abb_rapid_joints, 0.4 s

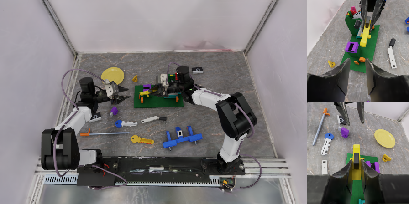R joints 30 105 61 23 -59 -33, 333 47 166, -1 98 -18, 96 6 26, 15. L joints 1 75 37 13 68 40, 319 163 182, 36 -92 -15, -91 -31 -28, 32. Camera -160 0 962, 48 4 -88, 2 -100 -3
T_ROB_R: MoveAbsJ [29.6,104.9,61.5,23.3,-58.8,-32.7], vmax, fine, tool0;
T_ROB_R: g_MoveTo 15.5;
T_ROB_L: MoveAbsJ [1.0,75.4,37.0,13.3,68.0,40.2], vmax, fine, tool0;
T_ROB_L: g_MoveTo 31.6;

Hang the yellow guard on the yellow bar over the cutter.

T_ROB_R: MoveAbsJ [30.1,109.0,75.2,4.7,-44.2,-20.5], vmax, fine, tool0;
T_ROB_R: g_MoveTo 0.0;
T_ROB_L: MoveAbsJ [8.8,72.5,43.7,-2.5,60.7,33.0], vmax, fine, tool0;
T_ROB_L: g_MoveTo 32.4;
